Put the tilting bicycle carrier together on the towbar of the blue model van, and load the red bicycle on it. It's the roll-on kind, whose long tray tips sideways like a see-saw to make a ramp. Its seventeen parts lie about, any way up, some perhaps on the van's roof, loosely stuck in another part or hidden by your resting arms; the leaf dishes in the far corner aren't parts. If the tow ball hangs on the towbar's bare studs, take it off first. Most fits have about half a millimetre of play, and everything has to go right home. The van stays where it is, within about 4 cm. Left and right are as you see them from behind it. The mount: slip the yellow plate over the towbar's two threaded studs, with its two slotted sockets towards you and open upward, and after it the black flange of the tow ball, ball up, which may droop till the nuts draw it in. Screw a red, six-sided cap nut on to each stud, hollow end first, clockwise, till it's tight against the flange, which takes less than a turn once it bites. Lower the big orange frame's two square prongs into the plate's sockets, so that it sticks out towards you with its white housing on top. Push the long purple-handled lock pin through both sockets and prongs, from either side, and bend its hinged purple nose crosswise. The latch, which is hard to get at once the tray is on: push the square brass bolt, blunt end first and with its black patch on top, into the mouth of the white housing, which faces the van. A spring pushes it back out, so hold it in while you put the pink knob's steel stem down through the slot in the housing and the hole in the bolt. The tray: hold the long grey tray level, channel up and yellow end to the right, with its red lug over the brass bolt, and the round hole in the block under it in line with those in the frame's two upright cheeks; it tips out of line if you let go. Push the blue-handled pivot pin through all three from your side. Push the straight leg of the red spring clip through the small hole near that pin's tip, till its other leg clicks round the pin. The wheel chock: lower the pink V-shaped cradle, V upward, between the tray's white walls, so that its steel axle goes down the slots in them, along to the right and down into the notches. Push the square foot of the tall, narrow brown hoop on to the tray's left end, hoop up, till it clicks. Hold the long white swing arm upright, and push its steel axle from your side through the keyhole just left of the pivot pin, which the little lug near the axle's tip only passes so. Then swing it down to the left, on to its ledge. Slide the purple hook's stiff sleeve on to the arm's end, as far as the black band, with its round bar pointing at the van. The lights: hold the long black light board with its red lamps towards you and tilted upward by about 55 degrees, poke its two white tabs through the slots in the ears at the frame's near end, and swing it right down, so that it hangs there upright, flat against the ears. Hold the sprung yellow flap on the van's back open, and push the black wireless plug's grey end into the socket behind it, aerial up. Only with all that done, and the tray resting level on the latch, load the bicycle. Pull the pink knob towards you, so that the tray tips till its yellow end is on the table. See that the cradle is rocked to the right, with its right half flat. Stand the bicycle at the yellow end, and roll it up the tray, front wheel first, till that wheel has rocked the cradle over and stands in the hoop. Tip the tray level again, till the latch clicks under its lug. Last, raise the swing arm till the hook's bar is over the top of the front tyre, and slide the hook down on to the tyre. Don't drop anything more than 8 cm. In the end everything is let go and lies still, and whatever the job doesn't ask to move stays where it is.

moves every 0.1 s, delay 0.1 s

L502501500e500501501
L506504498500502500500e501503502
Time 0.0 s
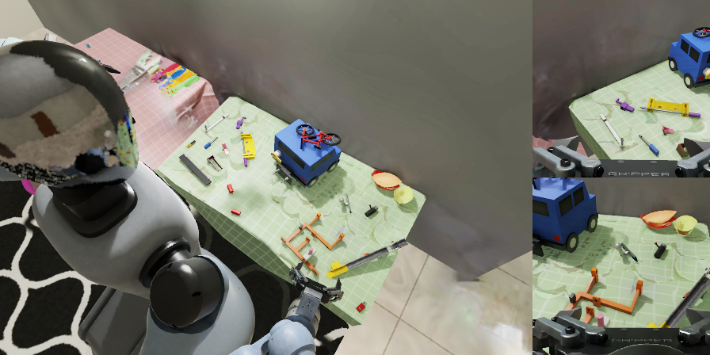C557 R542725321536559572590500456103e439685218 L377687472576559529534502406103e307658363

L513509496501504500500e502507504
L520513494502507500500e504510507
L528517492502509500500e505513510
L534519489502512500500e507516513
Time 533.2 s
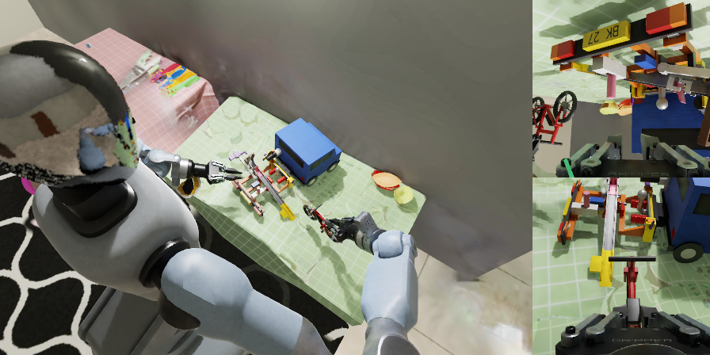C557 R552744365460571558577492563014e548650248 L480743411595530506493501600019e337663417

R487514492496501504490
R491507495
R492505497
R491506497
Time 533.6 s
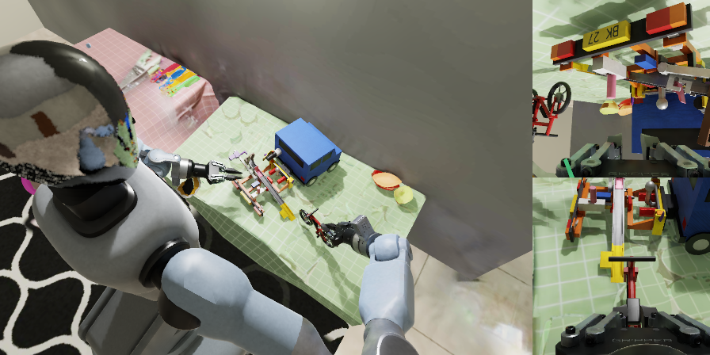C557 R549748363458572556578496563014e548651248 L480743411595530506493501600019e337663417

R491507496
R493505497
R494504497
R494504497
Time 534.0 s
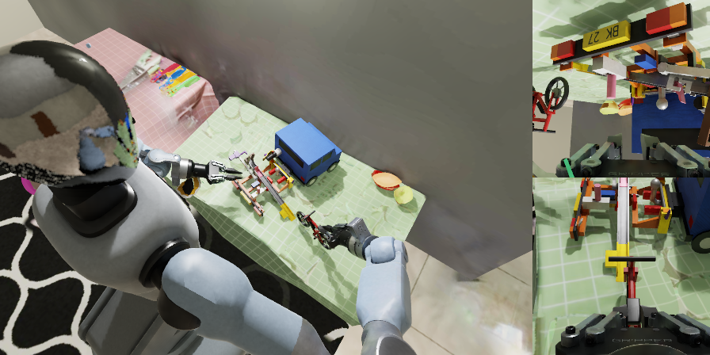C557 R547750362458571556578496563014e548651247 L480743411595530506493501600019e337663417

R494505497
R494505497
R495503498
R497501499
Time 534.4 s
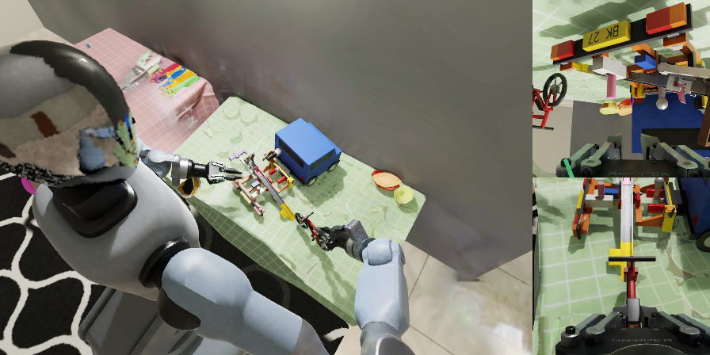C557 R545751361458572556578496563014e548651247 L480743411595530506493501600019e337663417

R498500499
hold
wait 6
R500504501500501501490
R500508501
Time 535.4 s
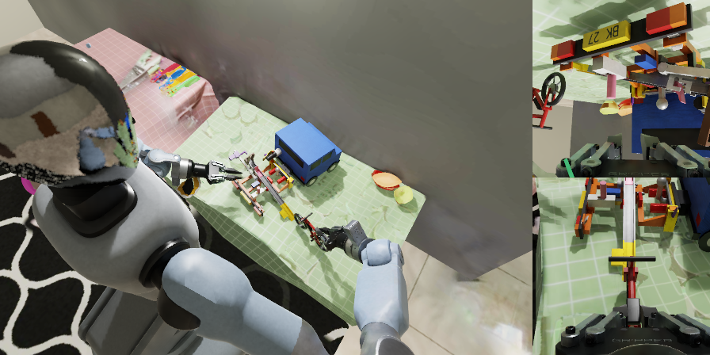C557 R545752361458571556578497563014e548652247 L480743411595530506493501600019e337663417

R500510501501501502490
R501510501
R499507504500501502490
R495503509
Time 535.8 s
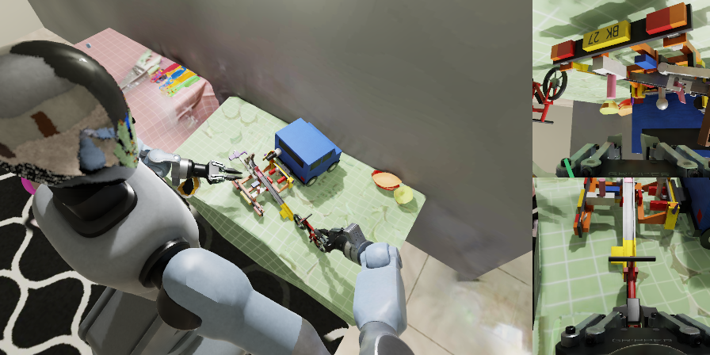C557 R544755362457570557578498562014e548653249 L480743411595530506493501600019e337663417

R493502511
R493502510
R492501510500500500490
R492501510501500501490
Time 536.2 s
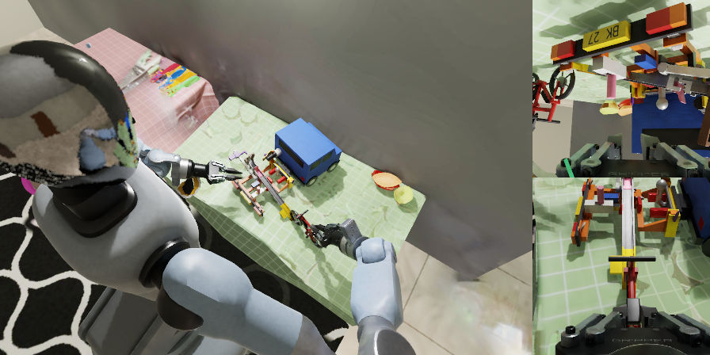C557 R541755366456569558579498562014e549655251 L480743411595530506493501600019e337663417

R492501511503500502490
R492500511504500503490
R492501510503500503490
R492501510503500503490
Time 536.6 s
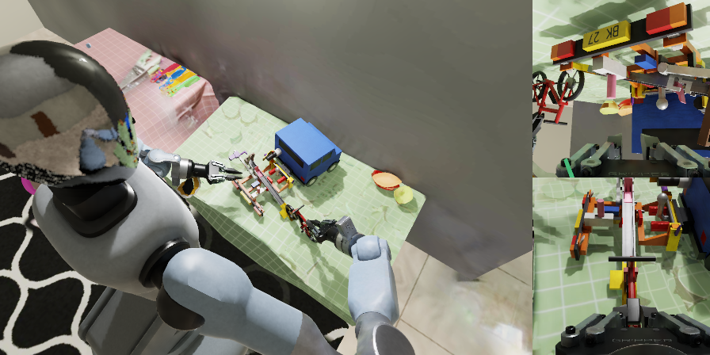C557 R537754372453563561578498562014e549657253 L480743411595530506493501600019e337663417

R492501511503500504490
R493501510503500504490
R493501509503500503490
R494501507503500502490e498510502
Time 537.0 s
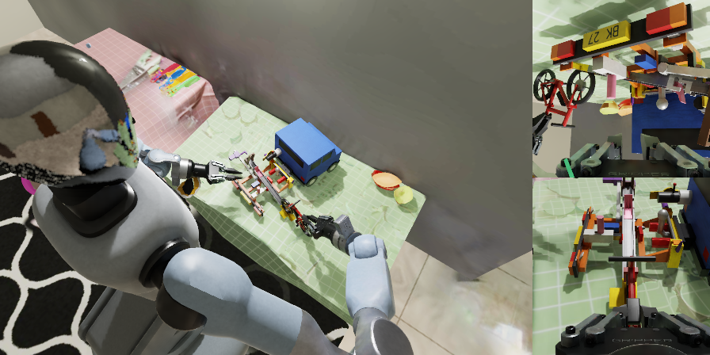C557 R534754376450558564578498562014e549660255 L480743411595530506493501600019e337663417

R495501506502500502490e498510501
R498502503
R498502503501500501490
R498501504
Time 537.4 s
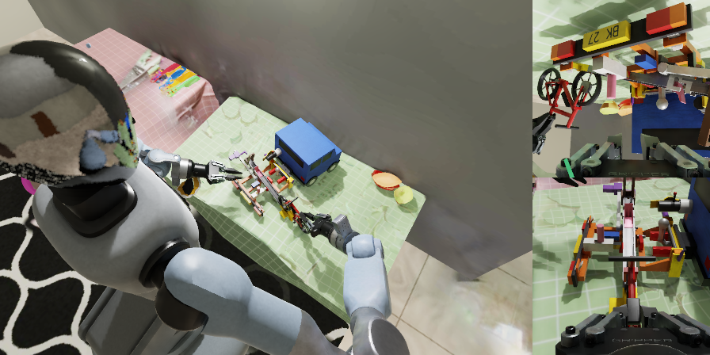C557 R532753378449556566578498563014e549662256 L480743411595530506493501600019e337663417

R497501504501501502490
R497502504
R498502504501500501490
R499501503
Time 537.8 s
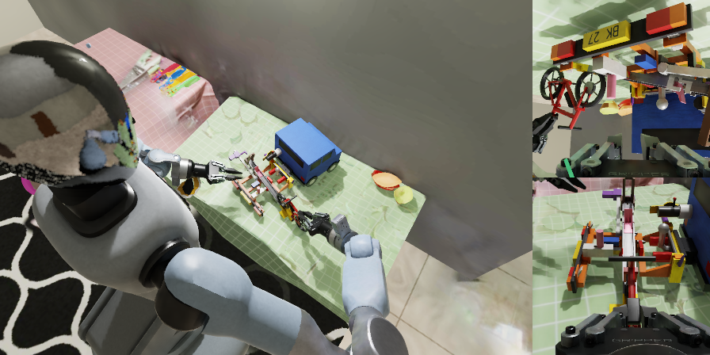C557 R530753380448553567578498562014e549663256 L480743411595530506493501600019e337663417

R501502500
R501502499
R501502499
R501502500
R501502500
R501502500
R501502499
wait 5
R499502503501500501490
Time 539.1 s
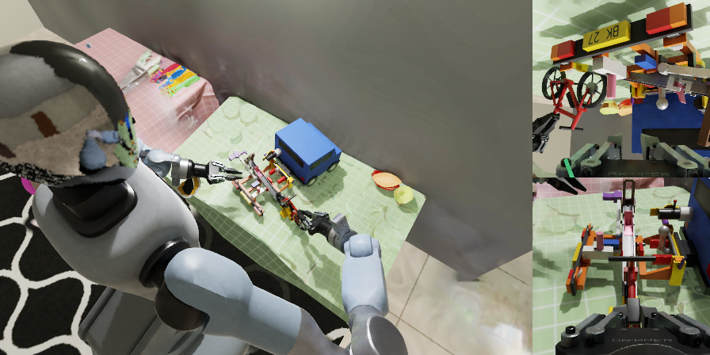C557 R530753380448553567578498562014e549664257 L480743411595530506493501600019e337663417

R497502506501500502490
R494502509503500503490
R491502511504500504490
R490501513503500503490
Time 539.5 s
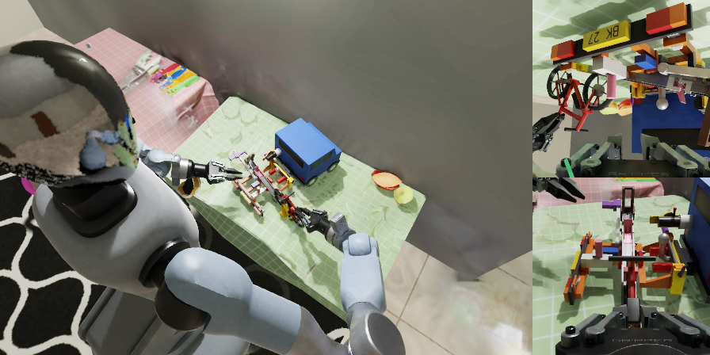C557 R527753384445547569578499562014e549666260 L480743411595530506493501600019e337663417

R490499512
R489498512
R487497513
R487497513
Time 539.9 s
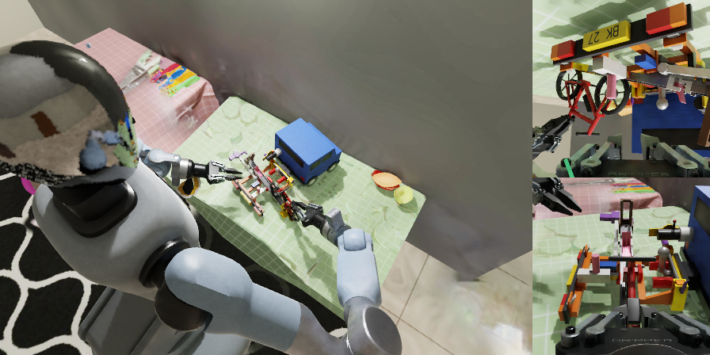C557 R524751390445546570579499562014e549668263 L480743411595530506493501600019e337663417

R486497513
R486497513
R487497512e498507505
R491499506e498506502
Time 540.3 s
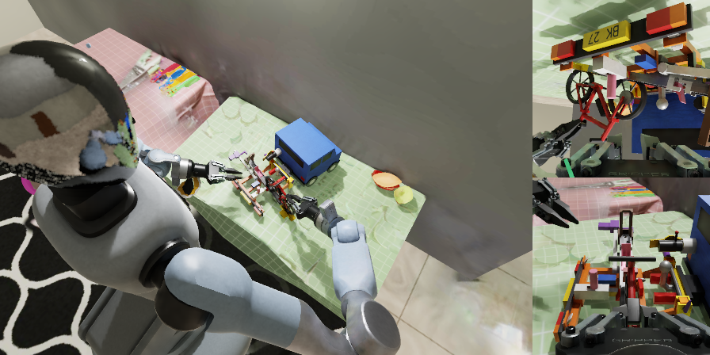C557 R519749396445546570578499562014e549669265 L480743411595530506493501600019e337663417

R492500505
R491499507
R490499507
R493500503
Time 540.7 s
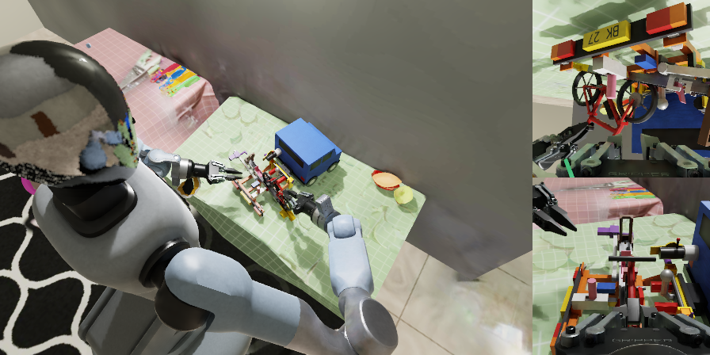C557 R517748399445546570579499562014e549671266 L480743411595530506493501600019e337663417

R494501502
R493501503
R493500503
R493500503
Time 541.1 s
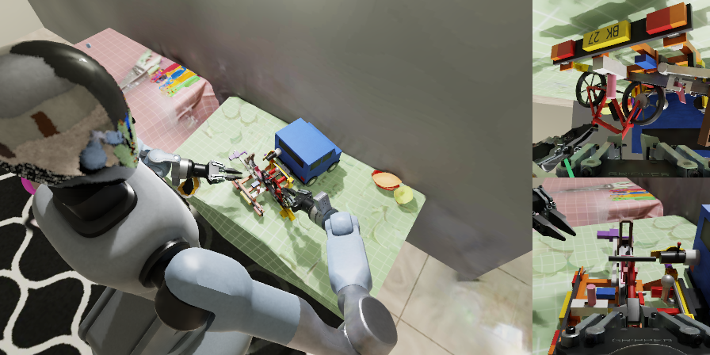C557 R516747400445546570579499562014e549671268 L480743411595530506493501600019e337663417

R493500503
R493500503
R495501501
R496502499
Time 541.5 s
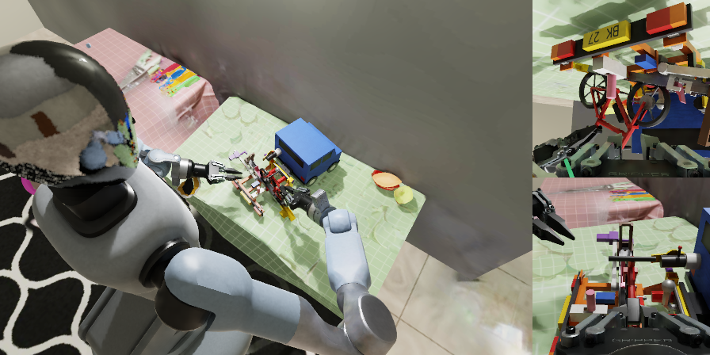C557 R514746402445546570579499562014e549671268 L480743411595530506493501600019e337663417

R497502499
R497502499
R497502498
R497502498
R497502498
R497502498
R497502498
R497502498
R497502498
R497502498
R497502498
R494502501501500499490
R492501503
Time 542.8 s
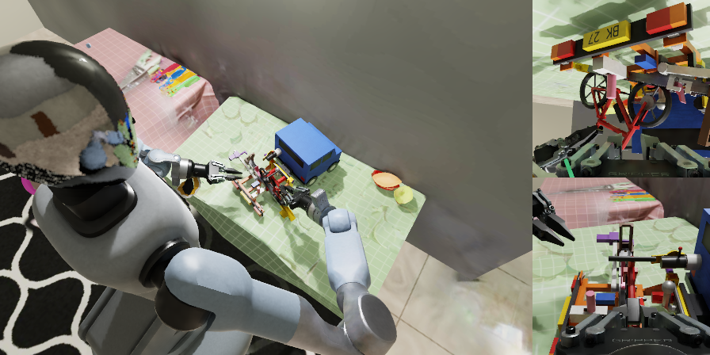C557 R514746402446545571579498562014e549671269 L480743411595530506493501600019e337663417

R491501504
R491501504501500499490
R491501504502499500490
R492500504502499502490
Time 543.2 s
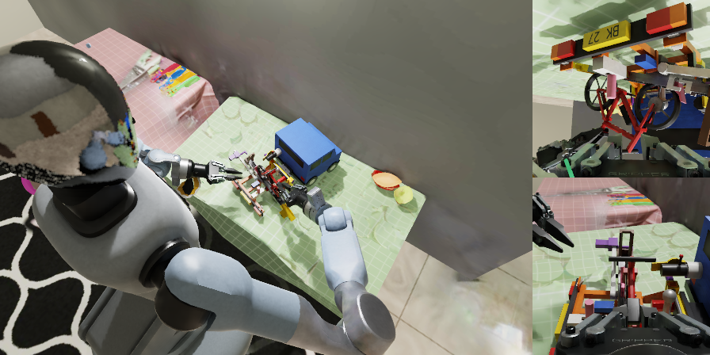C557 R512745405446544572579496561014e548672269 L480743411595530506493501600019e337663417

R492500505502500502490
R493500505502500502490
R492500505
R493501505
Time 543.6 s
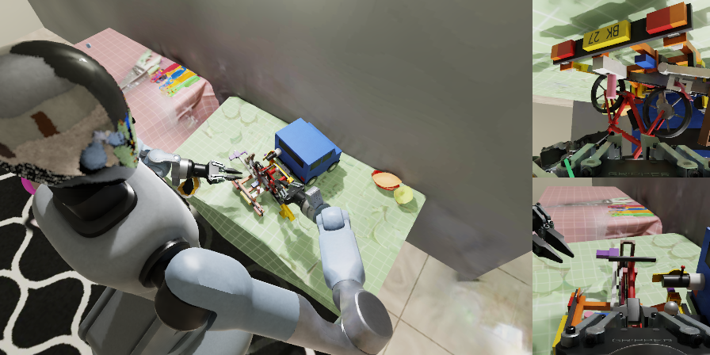C557 R509744407445540573579496561014e548674271 L480743411595530506493501600019e337663417

R493501504
R492501505
R493502504
R493502504
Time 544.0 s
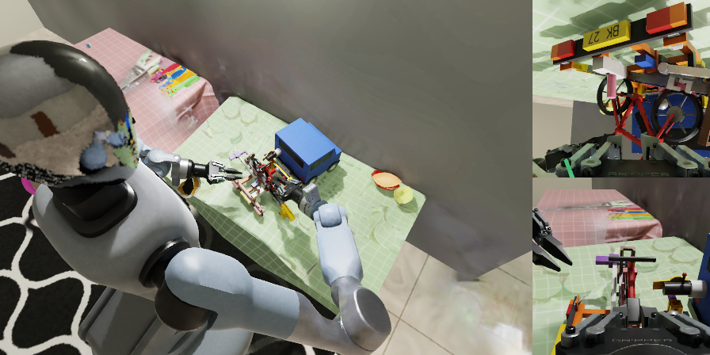C557 R507743410445539574579496561014e548674273 L480743411595530506493501600019e337663417

R493502504498499499490
R493502503497499498490
R494503502497500498490
R494503501
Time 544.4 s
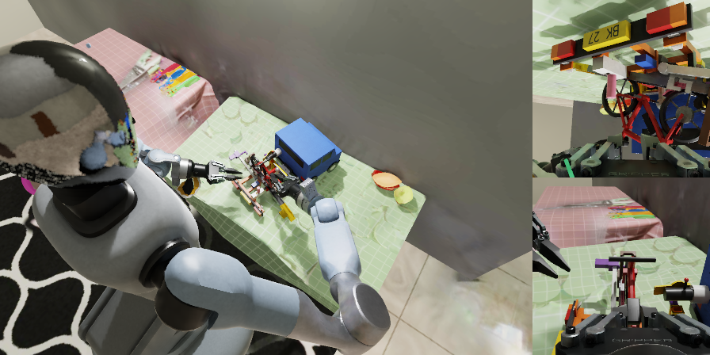C557 R505742413446542573579497561014e548675275 L480743411595530506493501600019e337663417

R494503501498499498490
R494503502497499498490
R496503500
R497503498e498503498
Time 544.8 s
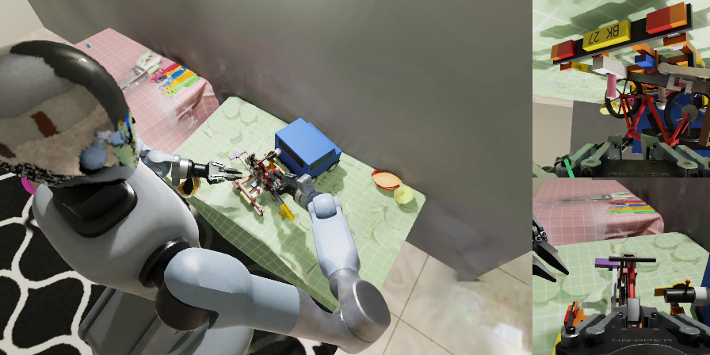C557 R504742414446544572579497561014e548674276 L480743411595530506493501600019e337663417

R497504497e498504498
R498504497
R498504497
R498504497
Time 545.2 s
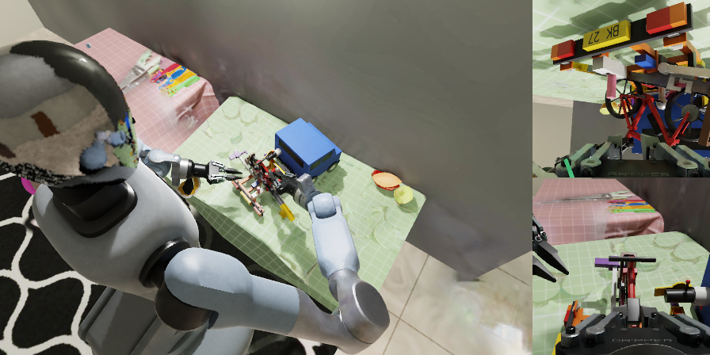C557 R504742414446544572579497561014e548675276 L480743411595530506493501600019e337663417

R498504497
R498504497
R498504497
R498504497
R498504497
R498504497
R498504497
R496502499499500499490
R495501501499501499490
R495501501498501498490
R496501501497500498490
R495501501497499497490
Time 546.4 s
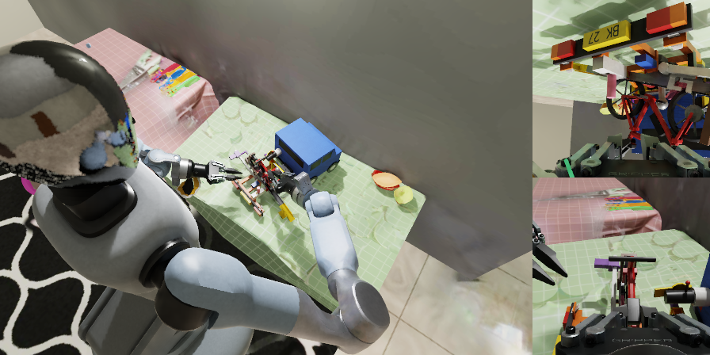C557 R503741415448547571580496560014e548674277 L480743411595530506493501600019e337663417

R495501502496499497490
R495500502495500496490
R495500502495500496490
R494500502496499496490
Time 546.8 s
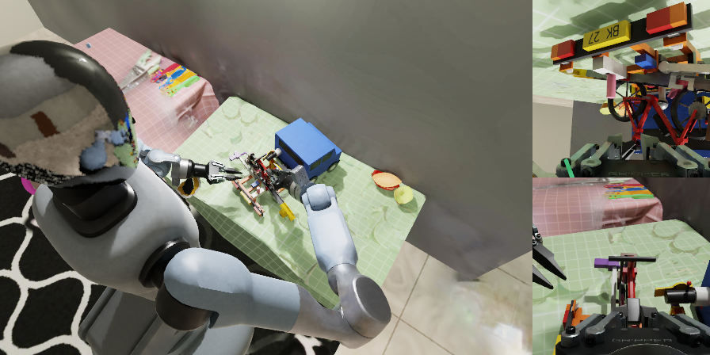C557 R502741416451554568580497560014e549673279 L480743411595530506493501600019e337663417

R494500503496499496490
R494500503495499496490
R495501503495499496490
R495501503495500496490
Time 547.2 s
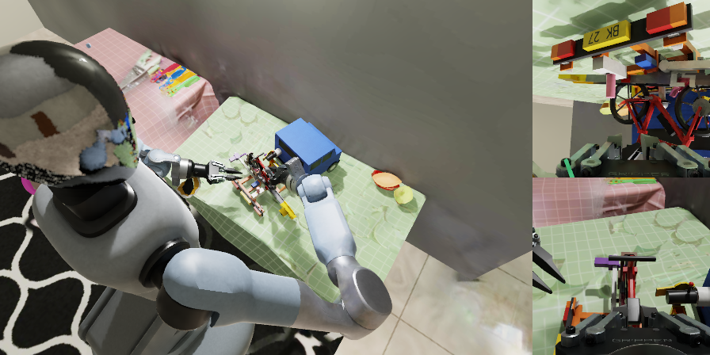C557 R501740418453560564579496561014e550672283 L480743411595530506493501600019e337663417

R495501502496500496490
R496501501498499498490
R496501501497499498490
R496501502496500497490
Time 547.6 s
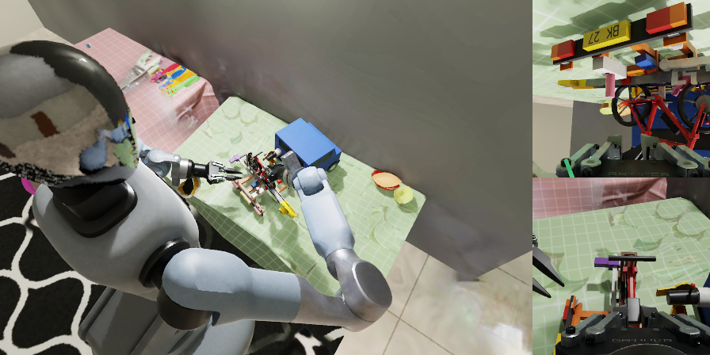C557 R500740420456565562579496561014e550671286 L480743411595530506493501600019e337663417

R496501501496500497490
R496501501497499498490
R497502500498499498490
R497502500
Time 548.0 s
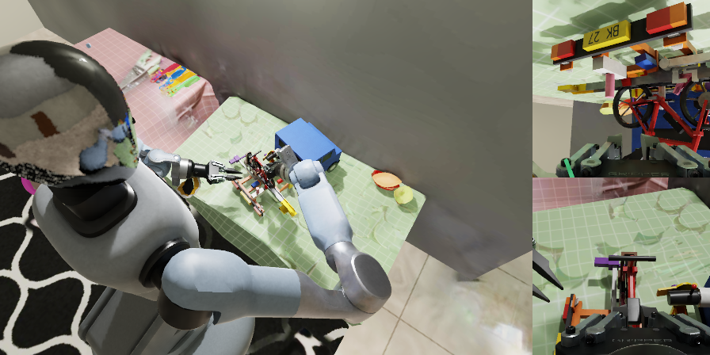C557 R499739421458569559579496561014e551670289 L480743411595530506493501600019e337663417

R498502499e503491505
R498502499e503492504
R498502498
R498502498
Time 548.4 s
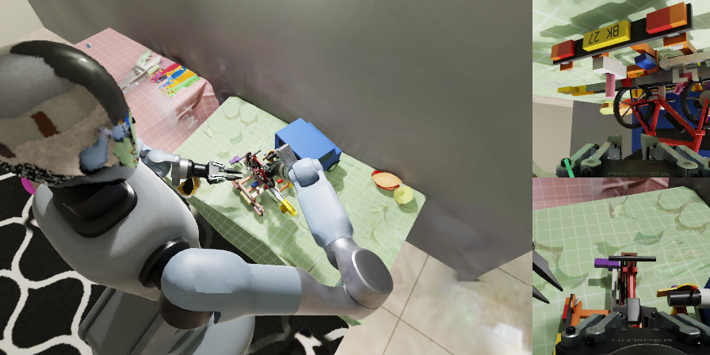C557 R498739421458569559579496561014e551668291 L480743411595530506493501600019e337663417

R499502498
R499502498
R498502498
R498502498
R498502498
R498502498
R499502498
R499502498
R498502498
R500501499
R501500500
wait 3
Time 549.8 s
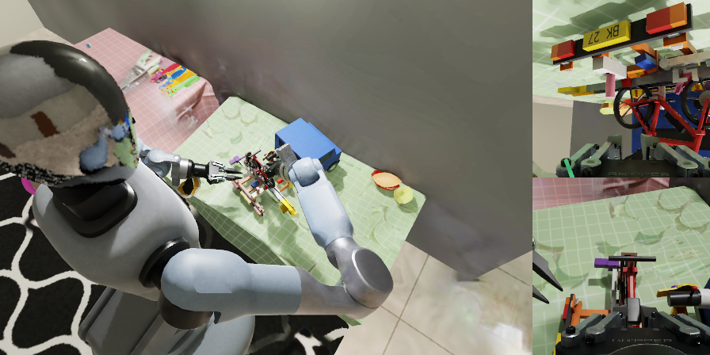C557 R498739421458569558579496562014e551668291 L480743411595530506493501600019e337663417

hold
R500500499500500500516
R500500499500500500516
R500500500500500500513
R499498501
R499498501
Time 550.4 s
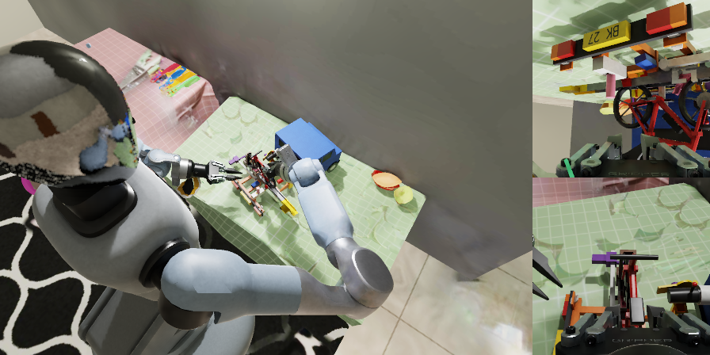C557 R499740420458570558579496561028e551668291 L480743411595530506493501600019e337663417

R499498501
R499498501
R499498500
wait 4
R504493494 L494497503493499499513
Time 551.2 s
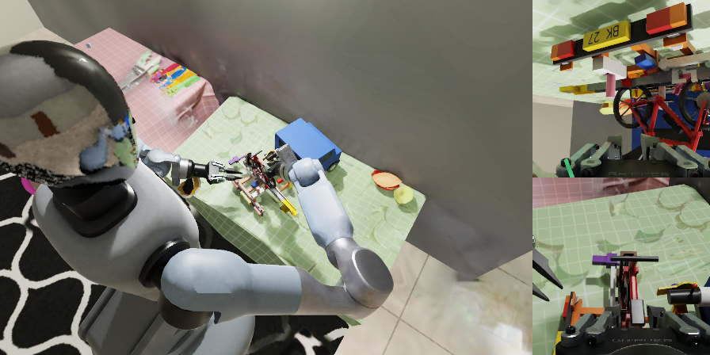C557 R499739420458570558579496562028e552667289 L479742411595530505493504600021e337662416

R508486489 L487495507486497497513
R510481487 L484499514484495496509
R508480487 L484505514484496496500
R506479493503494497500 L485508515484496497500
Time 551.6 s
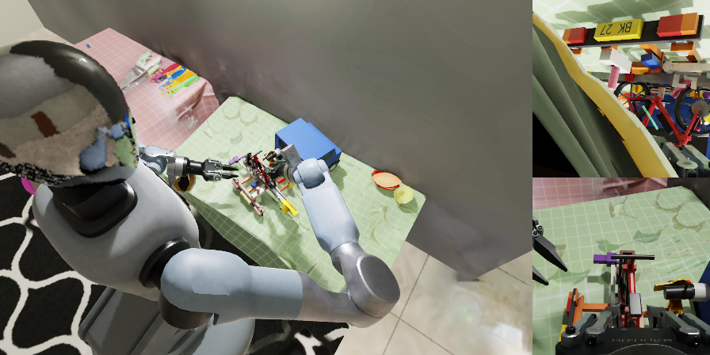C557 R503734415458570558579496561028e553663287 L475741414597525504490525596031e336661416

R504478500504487494500 L486509518484495497500
R504482510504485493500e505479519 L487509517484496497500
R507488518505486492500e503482526 L487511516484496497500
R507498521504486492500 L488511516484496496500e498510494
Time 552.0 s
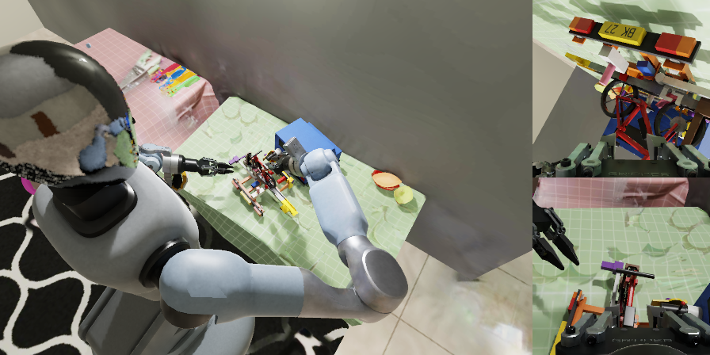C557 R503725418453570554563484576028e554657291 L470744421598521504486549586031e335662415

R506504523504486492500 L489512515484496496500e498512493
R506509524504487492500 L489513516484495497500
R506512522504487492500 L489513515484495497500
R505515521503486492500 L490512515484496497500
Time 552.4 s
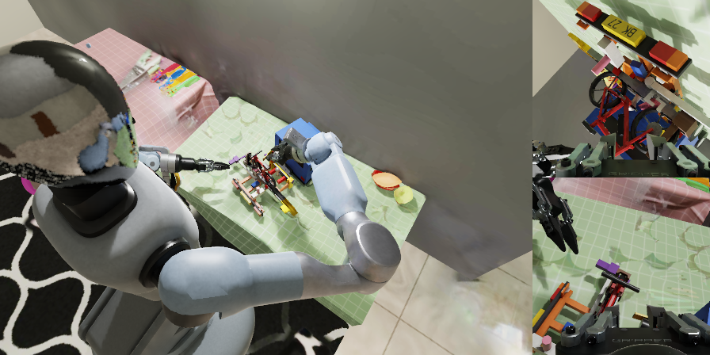C557 R503728428449572548543472586028e553655304 L466748426599516506485570570031e335666413

R504517520503486492500 L490513515484496497500
R504519518504487492500e489507528 L490513516484496496500
R504521514504487492500e488509526 L490514515483496496500
R501523511504487493500 L491514516484495497500
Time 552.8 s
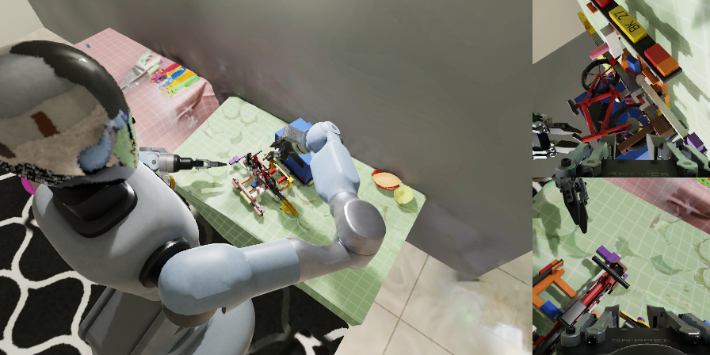C557 R503735435448575542519463591028e549656316 L462753432599511507486586549031e337671412

R500524509503486493500 L492513516484495497500
R502517504501492496500 L492513514483496496500
R504507502 L492514515484496496500
R504503499 L495510510491497498500
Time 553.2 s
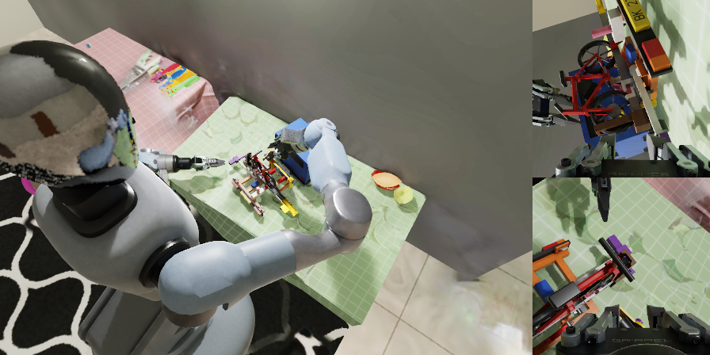C557 R503740437447576538505459591028e546658322 L459758437599508511489596525031e339676411

R502502499 L497509508492498499500
R501502499 L497508509490498498500
L497508510491497498500
L498505507495498498500
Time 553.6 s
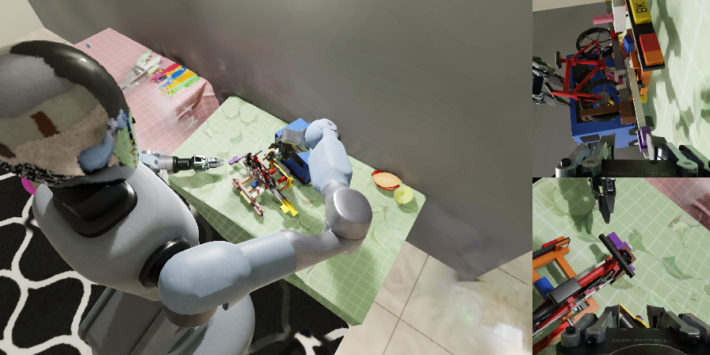C557 R503740437448576538505459591028e546658322 L458761441599507514491599512031e340679410

L500504504495499498500
L501505504494498499500
L501505504495498499500
L501505503495499499500
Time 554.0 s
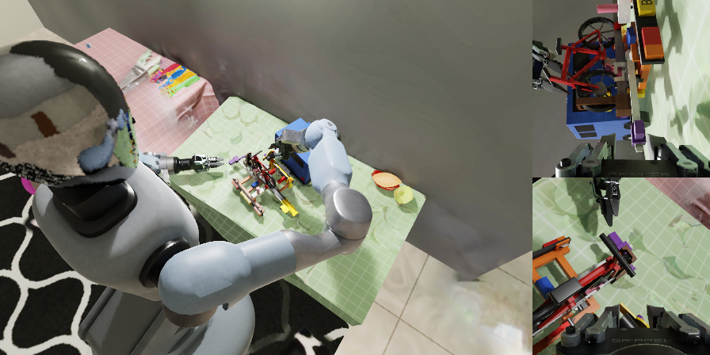C557 R503740437448576538505459591028e546658322 L458763442599506515493600505031e342682409

L501505504495499499500
L501505505495498499500
L501502504497499499500
hold
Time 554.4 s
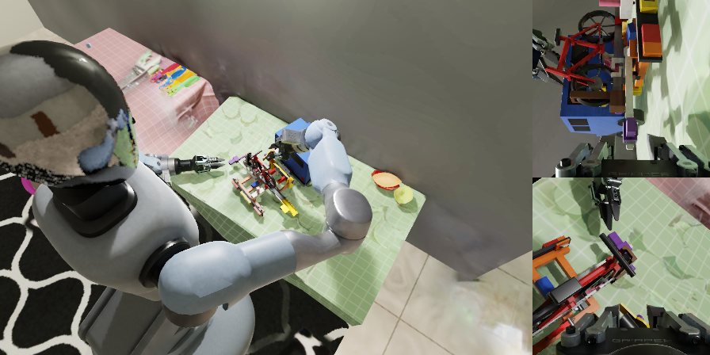C557 R503740437448577538505459591028e546658322 L459765443599506516494600498031e343683409

hold
hold
hold
L507500501
L513500502500499499500
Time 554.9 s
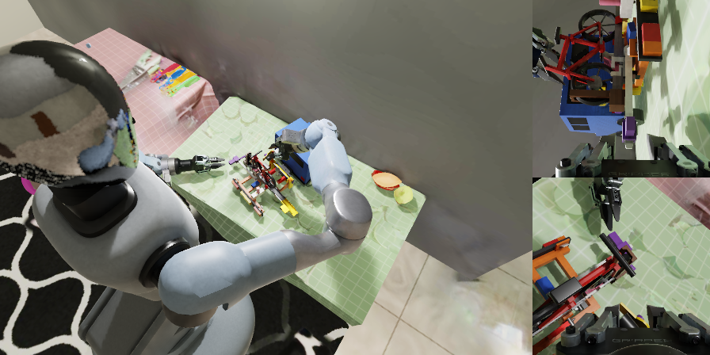C557 R503740437448577538505459591028e546658322 L459765443599506516494600498031e344684409

L512500501
L509501502
L507501503
L508500503
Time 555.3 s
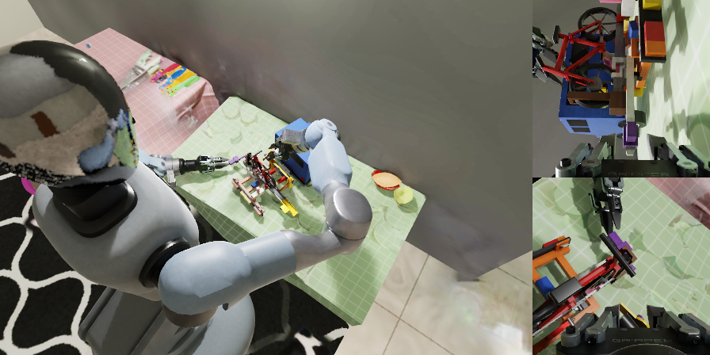C557 R503740437448577537505459591028e546658322 L464765443599505516495600498031e345686409

L504501502
L504501502
L505501502
L506501502
